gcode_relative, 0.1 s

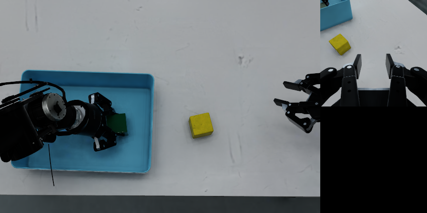R 396 -235 172, 41 65 -64, 85 -53 0, 43. L 360 145 27, 6 -50 -87, 99 12 0, 48. Camera 144 42 1056, 25 0 -97, -1 -100 0

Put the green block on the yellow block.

T1 G91 G1 X0.0 Y0.0 Z0.0 A0.0 B0.0 C0.0 S44.0
T2 G91 G1 X0.0 Y-0.2 Z0.3 A0.0 B0.0 C0.0 S5.7
